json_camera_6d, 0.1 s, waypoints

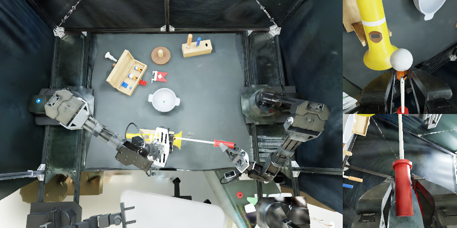R 202 121 849, -81 -58 -2, -14 23 -96, 22. L 2 99 868, 31 -26 91, 8 -95 -30, 14. Camera 1058, 1 -21 -98
{"right": {"position": [0.202, 0.121, 0.849], "rotation": [-0.567, 0.780, 0.265, -0.138, 0.227, -0.964], "gripper": 0.022}, "left": {"position": [0.002, 0.099, 0.868], "rotation": [-0.946, -0.169, 0.278, 0.083, -0.951, -0.297], "gripper": 0.014}}

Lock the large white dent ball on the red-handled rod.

{"right": {"position": [0.198, 0.121, 0.849], "rotation": [-0.559, 0.776, 0.293, -0.141, 0.259, -0.956], "gripper": 0.001}, "left": {"position": [0.001, 0.099, 0.868], "rotation": [-0.943, -0.166, 0.289, 0.077, -0.952, -0.296], "gripper": 0.000}}
